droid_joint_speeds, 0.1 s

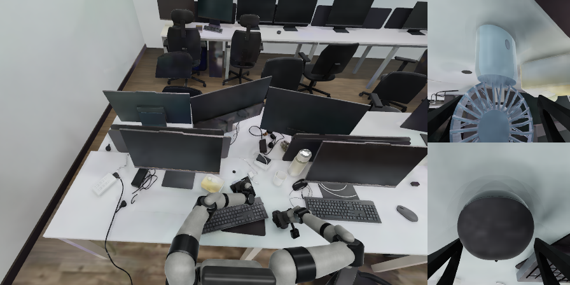R joints -57 67 -89 -89 -109 -25 5, 360 -336 25, 26 13 -96, -41 91 1, 83. L joints -61 -15 -96 -53 -50 28 -73, 537 -74 82, 55 39 -74, -57 82 1, 83. Camera -50 76 1176, 64 1 -77, 5 -100 3

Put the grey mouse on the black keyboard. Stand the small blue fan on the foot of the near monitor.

[-0.01, 0.01, 0.00, -0.01, -0.01, 0.03, 0.01, 0.18, 0.00, 0.00, 0.00, 0.00, 0.01, 0.00, 0.01, 0.17]
